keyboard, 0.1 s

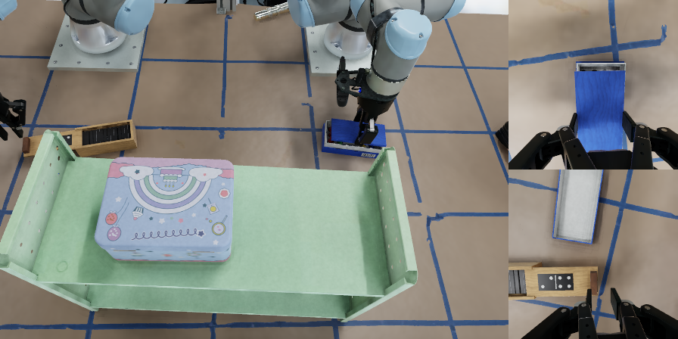R -514 718 484, 1 100 0, -97 0 -23, 30. L 292 750 536, 0 100 0, 11 0 99, 64. Camera 807, 4 87 49, 100 -5 0

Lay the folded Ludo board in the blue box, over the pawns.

L> x41
